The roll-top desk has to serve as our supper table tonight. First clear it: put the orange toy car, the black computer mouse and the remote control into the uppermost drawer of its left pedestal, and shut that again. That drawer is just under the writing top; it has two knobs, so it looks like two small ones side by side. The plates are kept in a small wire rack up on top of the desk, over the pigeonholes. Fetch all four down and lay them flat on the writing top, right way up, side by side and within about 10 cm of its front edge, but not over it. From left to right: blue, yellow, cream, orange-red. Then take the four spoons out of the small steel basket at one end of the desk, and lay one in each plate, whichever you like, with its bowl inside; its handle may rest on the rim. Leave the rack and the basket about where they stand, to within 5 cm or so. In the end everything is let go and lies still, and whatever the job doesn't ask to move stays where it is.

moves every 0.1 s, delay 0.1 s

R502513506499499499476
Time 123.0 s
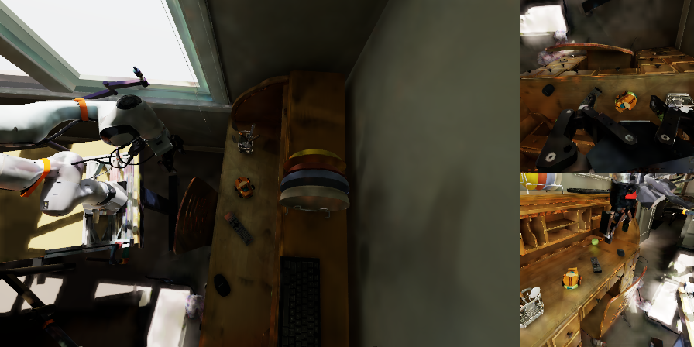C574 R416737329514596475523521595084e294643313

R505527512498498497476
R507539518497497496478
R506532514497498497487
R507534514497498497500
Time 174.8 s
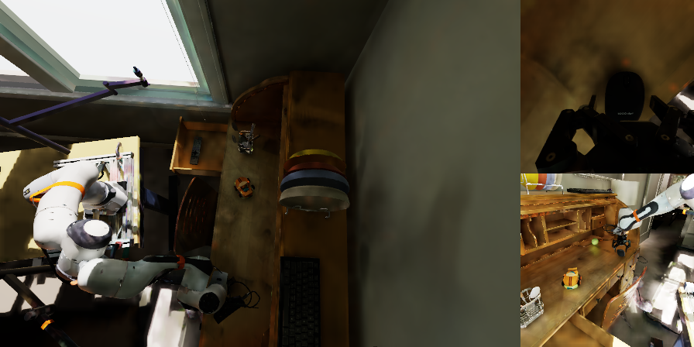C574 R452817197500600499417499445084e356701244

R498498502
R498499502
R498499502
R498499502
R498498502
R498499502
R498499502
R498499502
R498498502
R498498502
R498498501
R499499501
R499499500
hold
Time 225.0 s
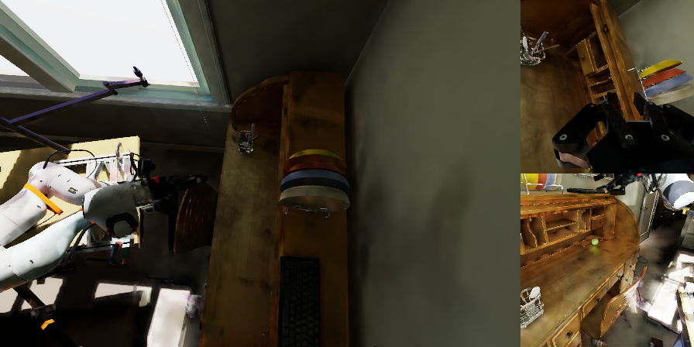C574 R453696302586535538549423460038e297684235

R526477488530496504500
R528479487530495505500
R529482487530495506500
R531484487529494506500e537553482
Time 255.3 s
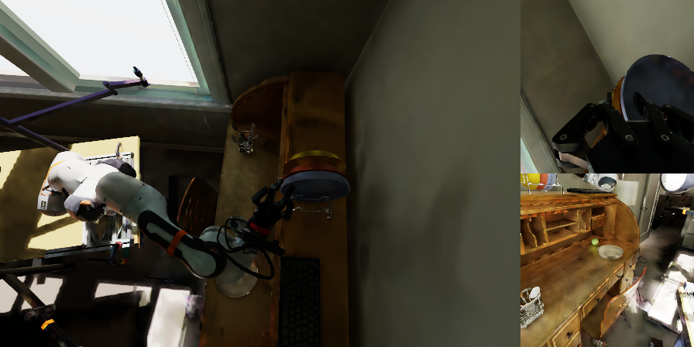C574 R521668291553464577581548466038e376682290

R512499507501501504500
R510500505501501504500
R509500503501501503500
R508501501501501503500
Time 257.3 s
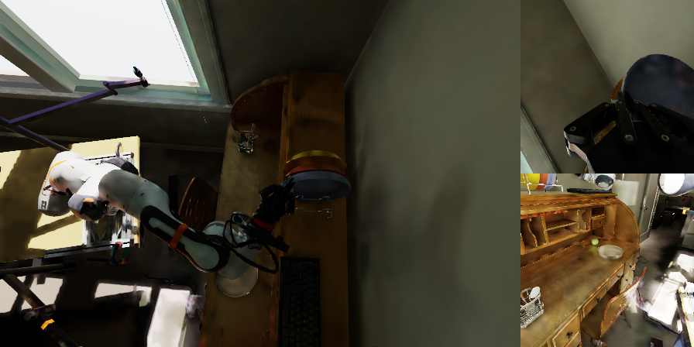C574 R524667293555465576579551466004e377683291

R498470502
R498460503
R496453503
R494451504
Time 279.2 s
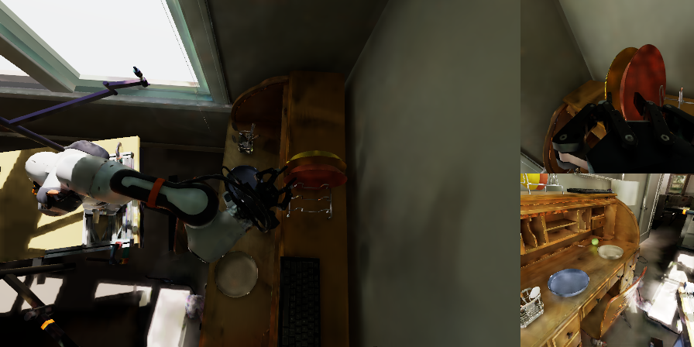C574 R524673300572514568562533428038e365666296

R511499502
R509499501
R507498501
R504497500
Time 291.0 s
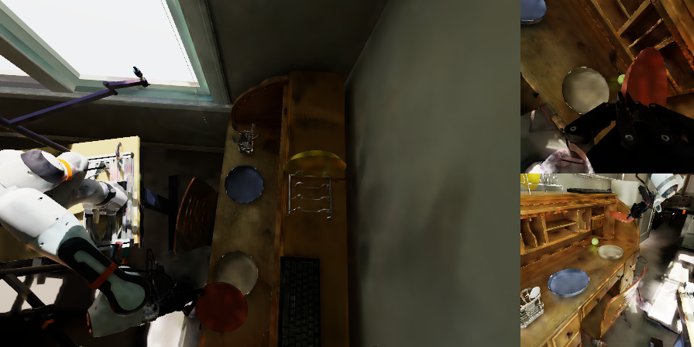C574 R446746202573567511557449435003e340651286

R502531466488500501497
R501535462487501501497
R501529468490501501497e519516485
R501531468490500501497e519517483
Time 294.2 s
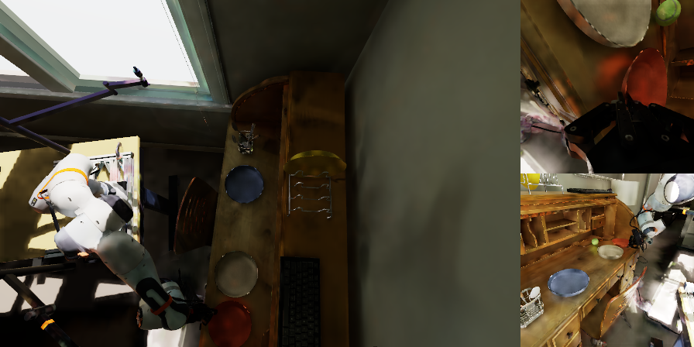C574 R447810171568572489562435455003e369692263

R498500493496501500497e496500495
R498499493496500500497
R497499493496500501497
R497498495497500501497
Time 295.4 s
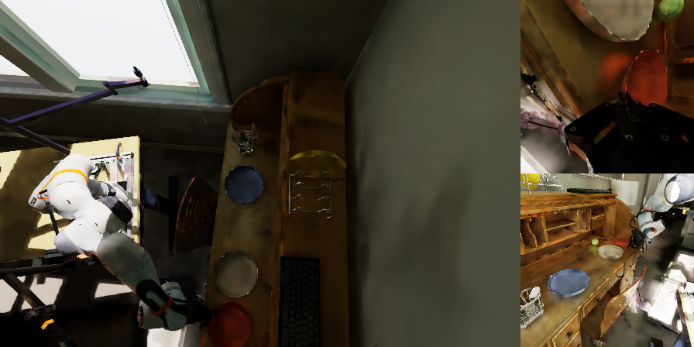C574 R447811169568572486562434457004e368692262

R499499501500500500518
R499499501500500500509
R486481504
R473463507
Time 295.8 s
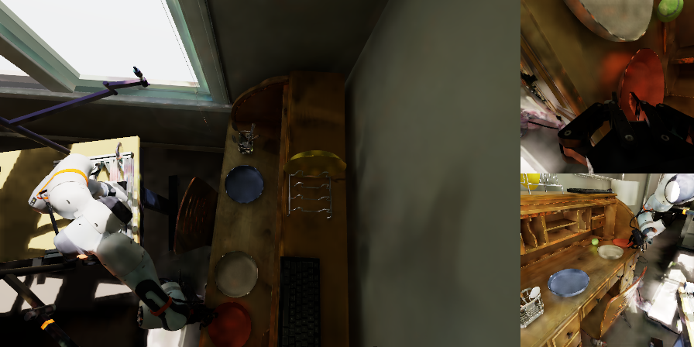C574 R447810169568572486562434457022e367690262

R469445517503500499500
R470433529506500499500
R487432546512499497500
R503437561518499496500
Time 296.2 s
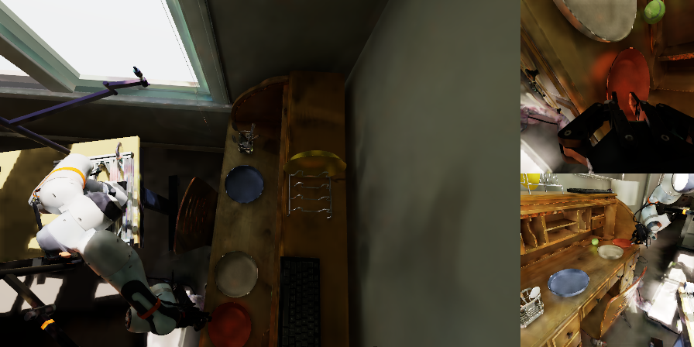C574 R442793170569571485560433456022e362679266

R515443570522499496500
R520449572523500497500
R522451571523500497500
R522452568523500497500
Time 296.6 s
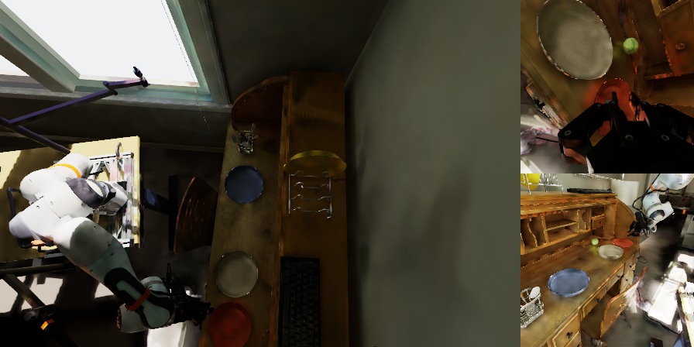C574 R450775187573568498556438445022e355666273

R521452567523500497500
R520452565524500497500
R520452565524500498500
R520452564524500499500
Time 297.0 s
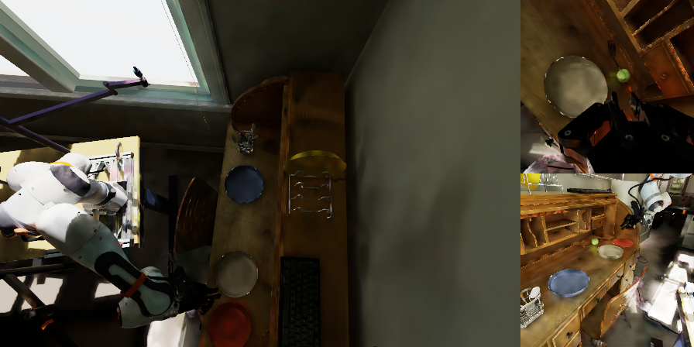C574 R459759203577563511553446434022e350659280

R521452564523500499500
R521452564523500500500
R521453563523499500500
R521454563524499501500
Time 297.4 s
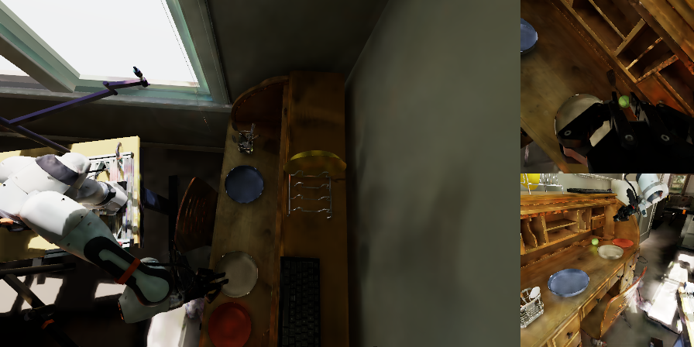C574 R469743220579556523551457425022e345655285

R521454561524498501500
R522454560523498502500
R524454558523498503500
R526454557523498503500
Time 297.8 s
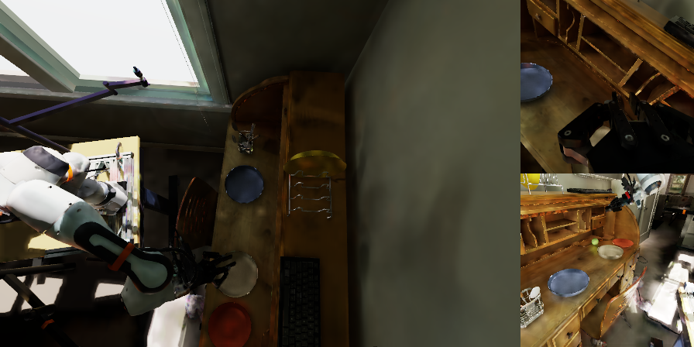C574 R477727237580548534552472419022e341652288

R527454557523497504500
R528454556523497504500
R528454555523496505500
R529454554523496505500
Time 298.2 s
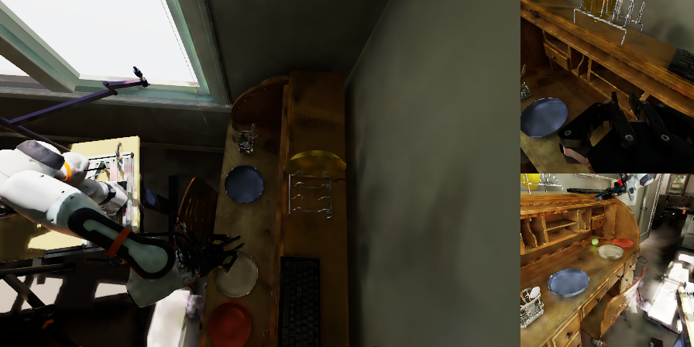C574 R485711253579540545554487417022e340650291

R530454554523496505500
R531454554523496505500
R532454554523496505500
R534454553523495505500
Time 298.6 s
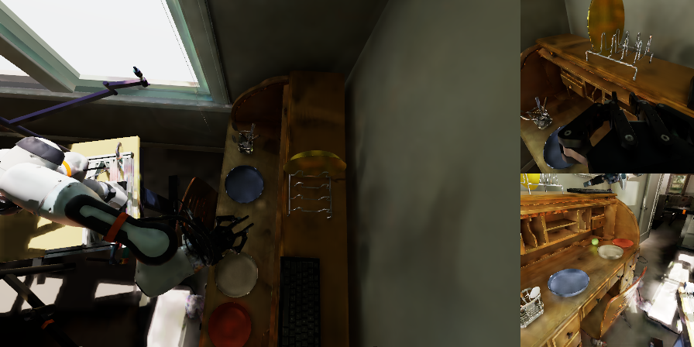C574 R493695270577532555557504418022e341651293

R536456552523495505500
R537457552523495505500
R538458552523495506500
R539458552523495506500
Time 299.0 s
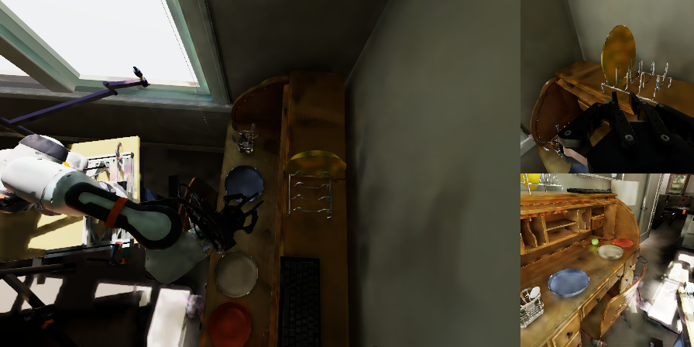C574 R502679286575520563560520423022e344652294

R530473537517495505500
R521489521511496505500
R513502507507497505500
R509507502505498505500
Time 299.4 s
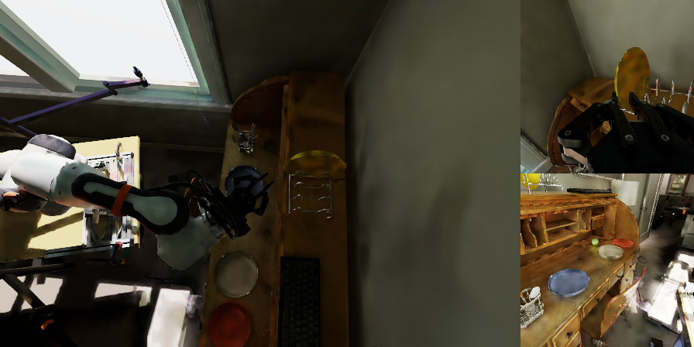C574 R508670294573514567562528427022e348654295

R507508501505498504500
R505507502504498504500
R505507501503498503500
R504505501502499502500
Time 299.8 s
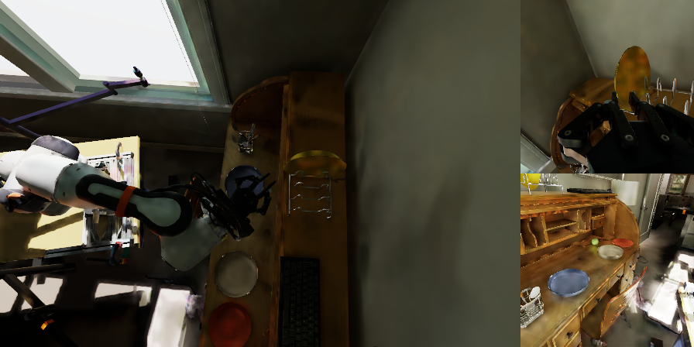C574 R509671295572514568562532428022e350655295

R502502501
hold
R499498502
R499498501
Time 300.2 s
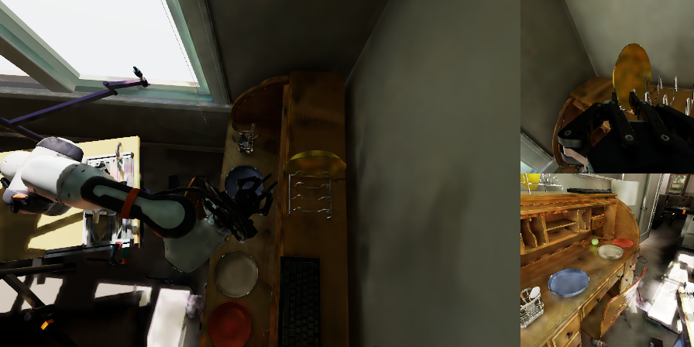C574 R510672295571514569562534429022e352656294

hold
hold
hold
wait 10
R510500510500500500516
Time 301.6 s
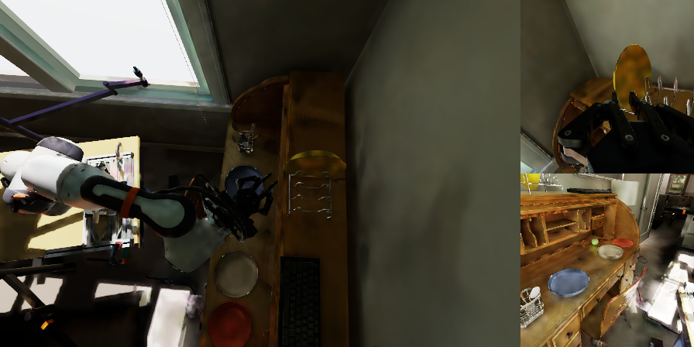C574 R510672295571514569562533429022e352656295

R522499519500500500516
R532498526500501500514
R533498523500501500505
R534501520
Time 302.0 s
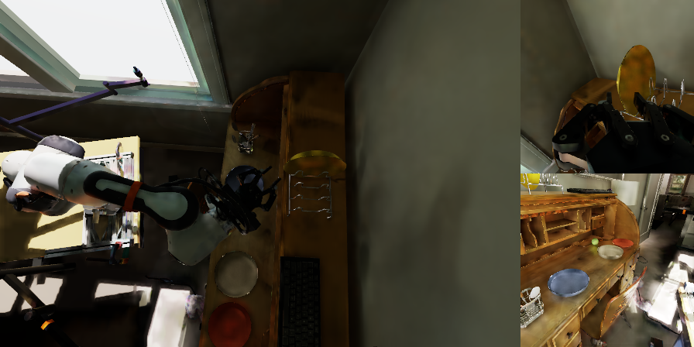C574 R513671301571514569562533429038e354657296

R532503515
R531504512
R528504511
R526503509
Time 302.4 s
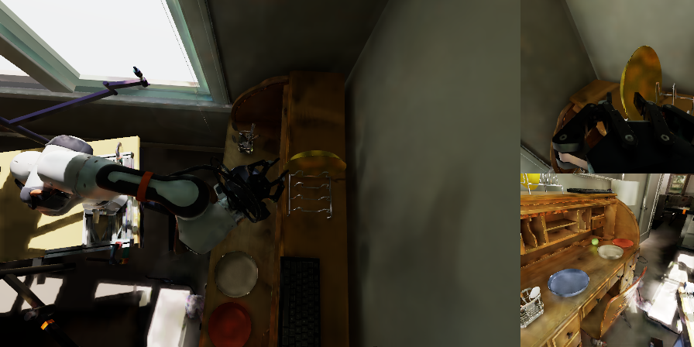C574 R519672306571514569562533429038e358660297

R523502508
R521502506
R519502506
R518503505
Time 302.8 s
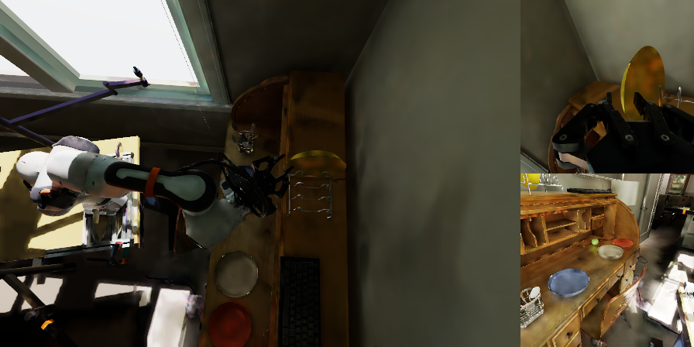C574 R522672309571513569562534429038e361663298

R518503505
R516503504
R514502502
R512502501
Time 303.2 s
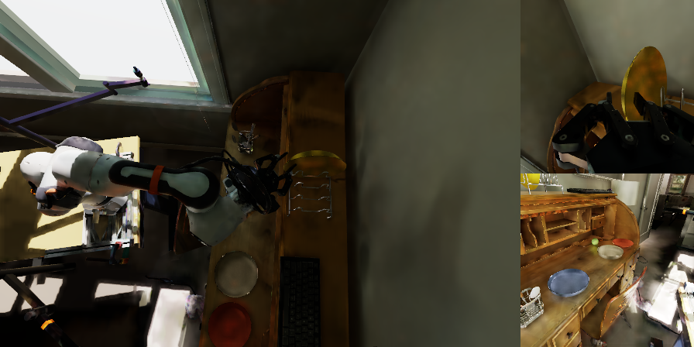C574 R524672310571513569562534429038e363664298

R511502500
R510502499
R510503499
R508503500
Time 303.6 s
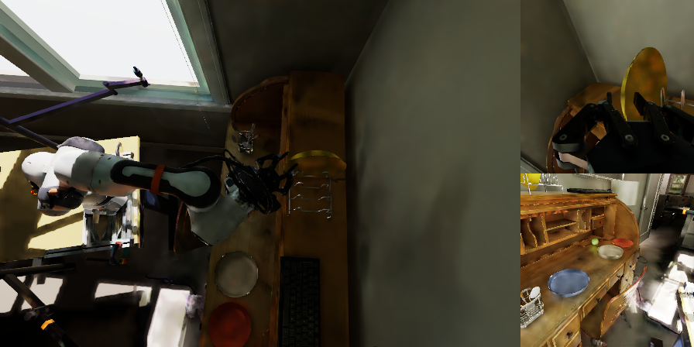C574 R525672311572513569562534429038e364665298

R506501500
R503500499
R501499498
R499499498
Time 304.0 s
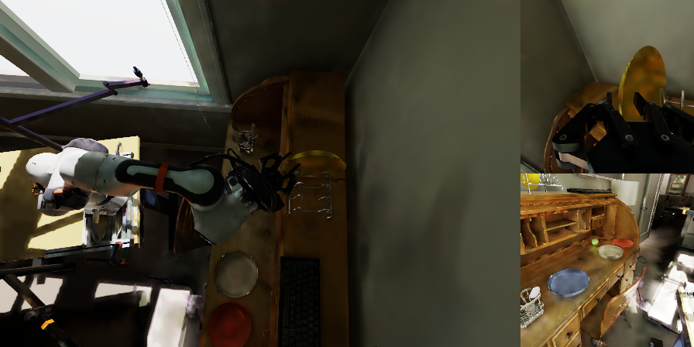C574 R527673311572514568561533429038e365667298

R498499499
hold
hold
R498500501
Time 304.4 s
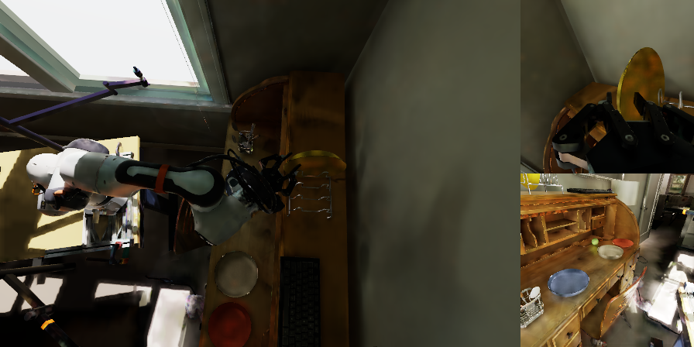C574 R527673310572514568561533428038e365667298

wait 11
R497499502500500500462
R496499504500500500462
R496499504500500501464
R497500504500500501473
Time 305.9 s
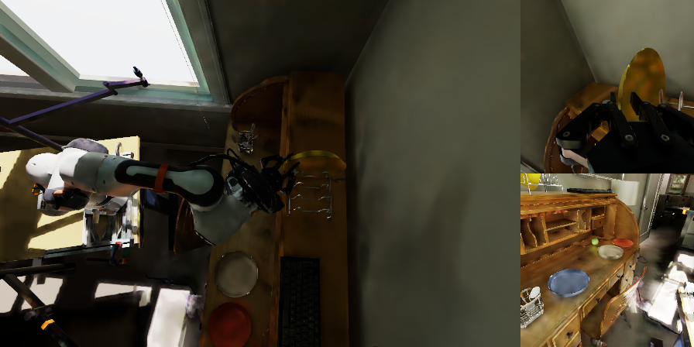C574 R527672311572514568562533429018e365667298

R498501503500500500483
R499502502500500500491
R500493502
R501483502
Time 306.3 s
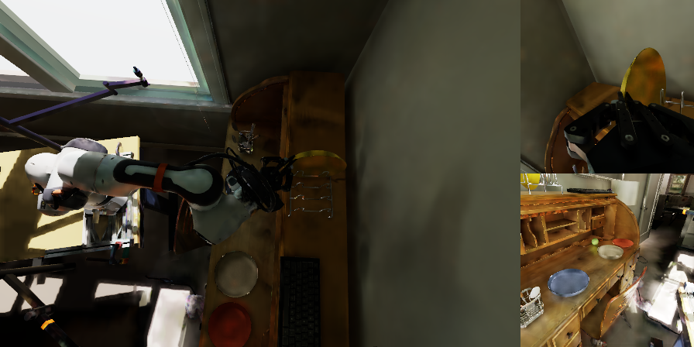C574 R527672311572514568562533429003e365666298

R501471502
R502461503
R502455503
R503453503
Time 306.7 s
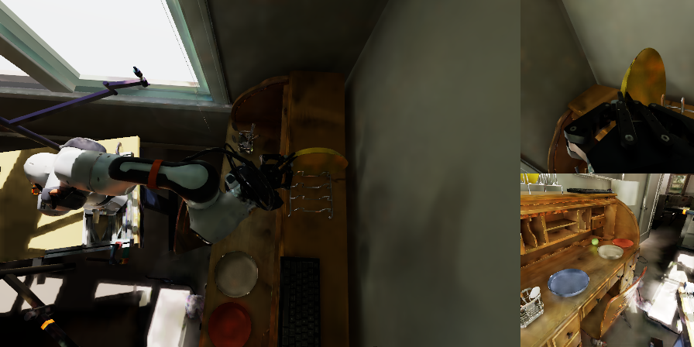C574 R526664311572514568561534429003e364666298

R504453503
R506455503
R507469503
R509484503
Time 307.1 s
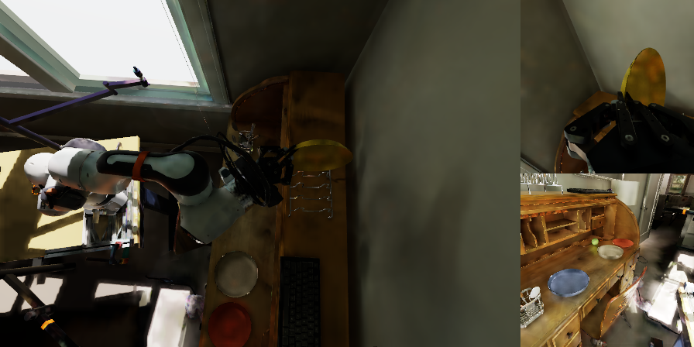C574 R524650311572514568561534429003e365666298

R511497504
R511502504
R509502504
R507498503
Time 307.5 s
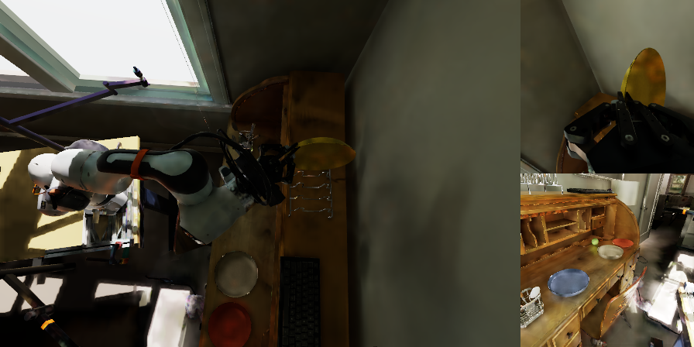C574 R526651311572515568561535429003e367669297

R504492503
R500488502
R498489500
R498493499
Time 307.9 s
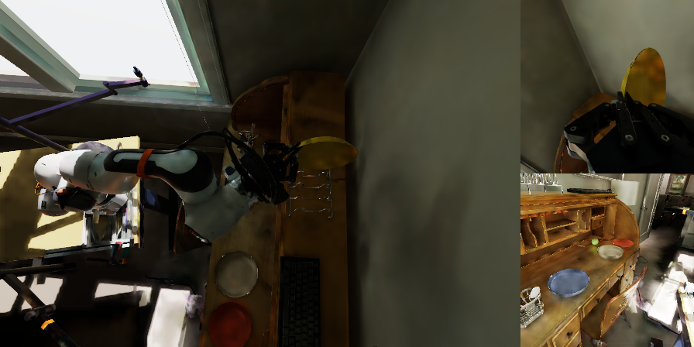C574 R527649312572514568562533429003e369671298

R499497499
hold
hold
hold
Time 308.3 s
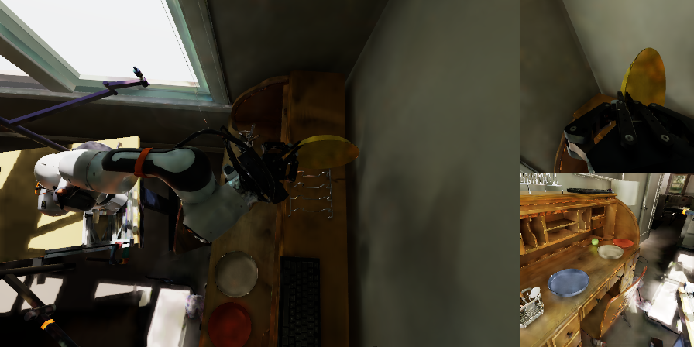C574 R527649312572514568562533429003e368670298

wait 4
R484497498
R470494496499500500497
R457492494
R446489494497499499497
R439490495497499499497
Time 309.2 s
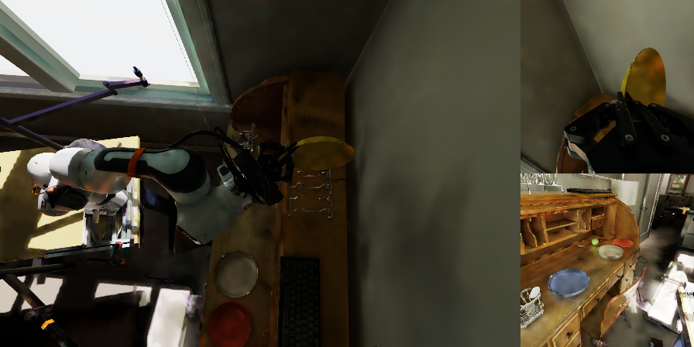C574 R521646310572515568561533428003e362664298

R436492496497498499497
R448498498497498499497
R447502498496498499497
R446505498495498499497
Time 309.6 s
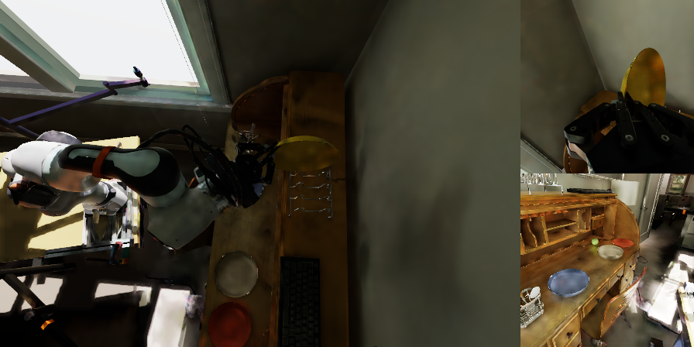C574 R509642309571515568562531428003e349654299

R442506497495499499497
R451506498495499499497
R449512497493499499497
R447518496491498498497
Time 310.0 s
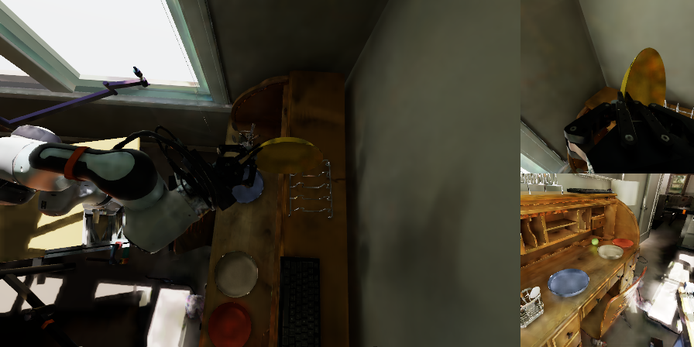C574 R497641307571516568563529428003e338648300

R443523494489498498497
R453520496491498498497
R454526495490498497497
R456533495488498497497
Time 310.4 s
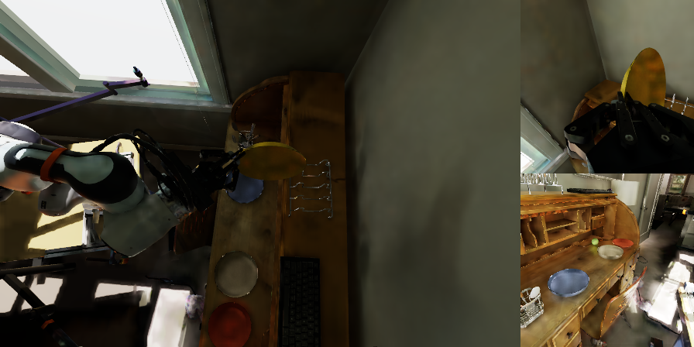C574 R487644304571520567564523426003e328645300

R455540493485498497497
R463533495488498497497
R466535495487498496497
R468539494486498496497
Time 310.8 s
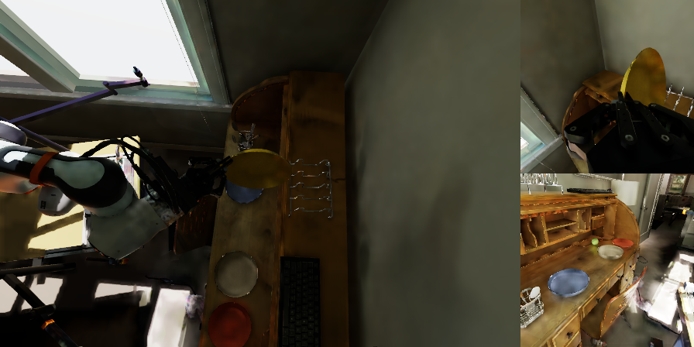C574 R478653302570525566565514426003e320643301

R468546492484499496497
R474538494487499496497
R474538493487500496497
R474540492485500495497
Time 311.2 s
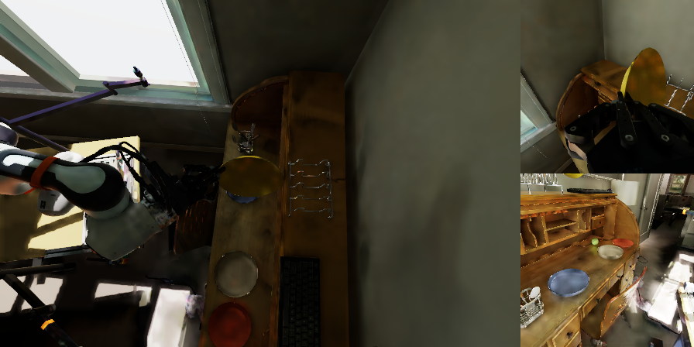C574 R472663300570530565567504426003e315642301

R472546490483500495497
R476537493486500496497
R475538493486499496497
R475540493485499495497
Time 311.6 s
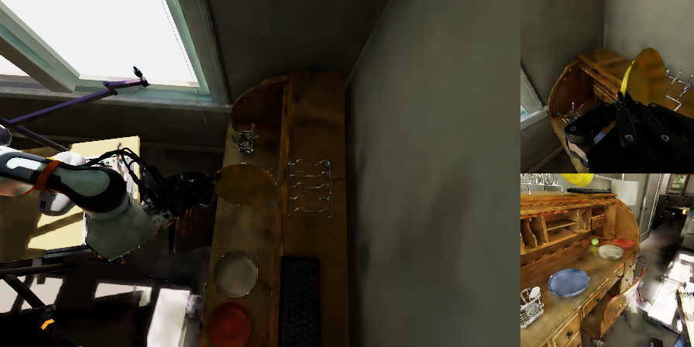C574 R468674297570535562567494426003e311642302

R474546491483499495497
R477538493486499496497
R477539493486498496497
R478541492485498496497
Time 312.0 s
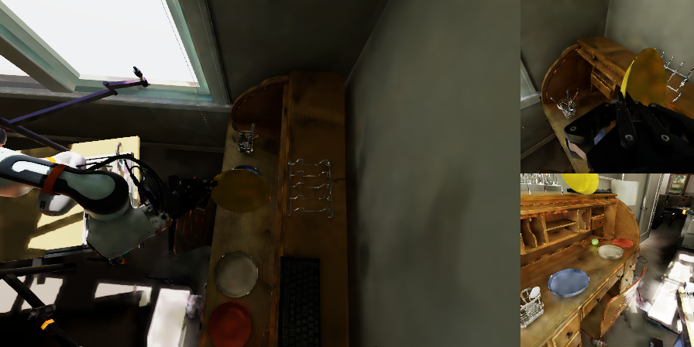C574 R464685295571539559568484429003e308642302

R477546490483498496497
R480537492485499497497
R480538493485498497497
R480540492484497496497
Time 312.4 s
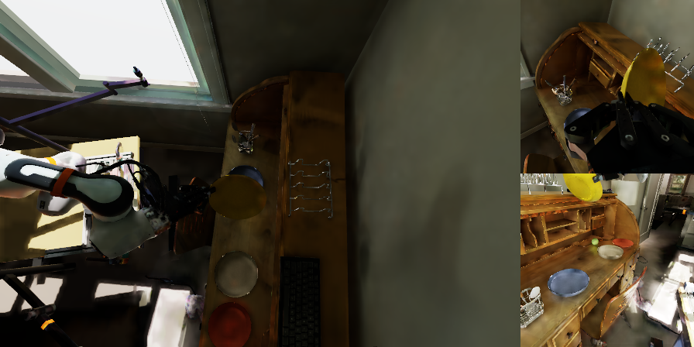C574 R460696292571544555569475432003e307642302

R479546491483497496497
R482538492486498497497
R483538492486497497497
R485540491485497496497
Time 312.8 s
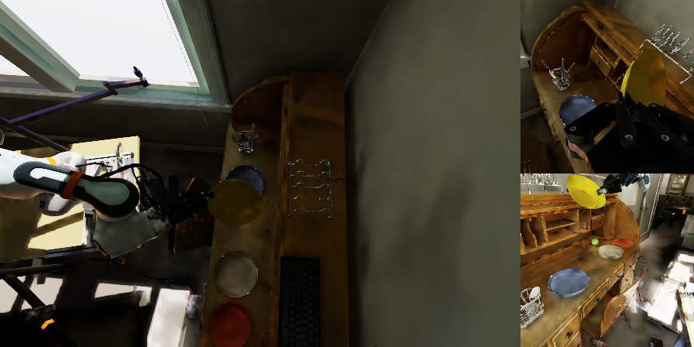C574 R457707289570549552570466437003e306642302

R485545490483497496497
R488537492486498497497
R490540492486497497497
R492542491486496497497
